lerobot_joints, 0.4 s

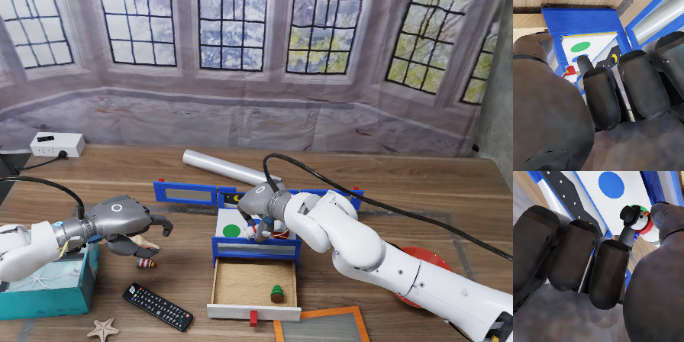R joints -11 -41 -63 -117 -50 -20 49, 561 12 168, 17 -6 -98, -93 -34 -14, 17, tips -45 -148 234, -42 -173 233, -17 -140 136, 2 -141 135, 18 -144 125. L joints 39 62 24 -81 39 -49 6, 537 220 151, 23 -34 -91, 81 -44 37, 32, tips -61 144 228, -59 184 227, -28 144 137, -6 148 132, 11 151 128. Camera -40 31 918, 72 -2 -69, 0 -100 3
{"right_j1.pos": -10.9, "right_j2.pos": -41.2, "right_j3.pos": -62.6, "right_j4.pos": -117.3, "right_j5.pos": -50.3, "right_j6.pos": -19.7, "right_j7.pos": 48.6, "right_grip.pos": 18, "right_thumb_x.pos": -44.6, "right_thumb_y.pos": -147.6, "right_thumb_z.pos": 234.0, "right_index_x.pos": -42.3, "right_index_y.pos": -173.4, "right_index_z.pos": 233.1, "right_middle_x.pos": -16.7, "right_middle_y.pos": -140.1, "right_middle_z.pos": 135.6, "right_ring_x.pos": 2.2, "right_ring_y.pos": -140.6, "right_ring_z.pos": 134.7, "right_little_x.pos": 18.1, "right_little_y.pos": -144.3, "right_little_z.pos": 124.7, "left_j1.pos": 38.8, "left_j2.pos": 61.8, "left_j3.pos": 24.2, "left_j4.pos": -80.9, "left_j5.pos": 38.9, "left_j6.pos": -49.1, "left_j7.pos": 5.9, "left_grip.pos": 33, "left_thumb_x.pos": -60.6, "left_thumb_y.pos": 143.7, "left_thumb_z.pos": 227.7, "left_index_x.pos": -59.0, "left_index_y.pos": 184.4, "left_index_z.pos": 227.3, "left_middle_x.pos": -27.6, "left_middle_y.pos": 143.9, "left_middle_z.pos": 136.6, "left_ring_x.pos": -6.2, "left_ring_y.pos": 147.7, "left_ring_z.pos": 132.5, "left_little_x.pos": 11.4, "left_little_y.pos": 151.5, "left_little_z.pos": 127.8}

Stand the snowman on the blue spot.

{"right_j1.pos": -0.8, "right_j2.pos": -37.3, "right_j3.pos": -69.8, "right_j4.pos": -107.3, "right_j5.pos": -57.1, "right_j6.pos": -6.9, "right_j7.pos": 50.2, "right_grip.pos": 9, "right_thumb_x.pos": -45.0, "right_thumb_y.pos": -147.1, "right_thumb_z.pos": 234.2, "right_index_x.pos": -42.6, "right_index_y.pos": -174.2, "right_index_z.pos": 233.4, "right_middle_x.pos": -16.7, "right_middle_y.pos": -140.1, "right_middle_z.pos": 135.6, "right_ring_x.pos": 2.2, "right_ring_y.pos": -140.6, "right_ring_z.pos": 134.7, "right_little_x.pos": 18.1, "right_little_y.pos": -144.3, "right_little_z.pos": 124.7, "left_j1.pos": 38.8, "left_j2.pos": 61.8, "left_j3.pos": 24.2, "left_j4.pos": -80.9, "left_j5.pos": 38.9, "left_j6.pos": -49.1, "left_j7.pos": 5.9, "left_grip.pos": 34, "left_thumb_x.pos": -60.8, "left_thumb_y.pos": 143.9, "left_thumb_z.pos": 227.6, "left_index_x.pos": -59.0, "left_index_y.pos": 184.2, "left_index_z.pos": 227.3, "left_middle_x.pos": -27.6, "left_middle_y.pos": 143.8, "left_middle_z.pos": 136.7, "left_ring_x.pos": -6.2, "left_ring_y.pos": 147.7, "left_ring_z.pos": 132.5, "left_little_x.pos": 11.3, "left_little_y.pos": 151.6, "left_little_z.pos": 127.7}
